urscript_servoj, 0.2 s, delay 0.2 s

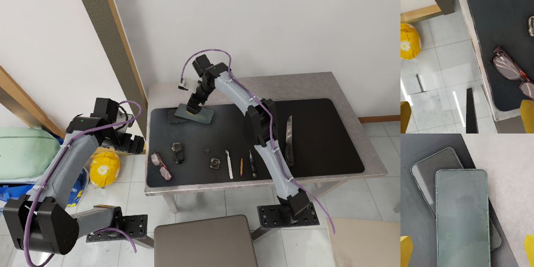R joints 28 146 142 -62 -16 -36, 492 5 99, 21 42 -88, 92 -39 3, 92. L joints -9 70 60 -60 2 5, 258 261 162, 32 -8 -94, -26 -97 0, 92. Camera -150 9 861, 53 -2 -85, -7 -100 -2
servoj([0.4962, 2.5541, 2.4839, -1.0868, -0.2773, -0.6338]) # right
rq_move(2) # right
servoj([-0.1646, 1.2304, 1.0425, -1.0448, 0.0309, 0.0912]) # left
rq_move(3) # left

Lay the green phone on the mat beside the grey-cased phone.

servoj([0.5003, 2.6324, 2.5471, -1.0989, -0.2758, -0.6488]) # right
rq_move(0) # right
rq_move(1) # left
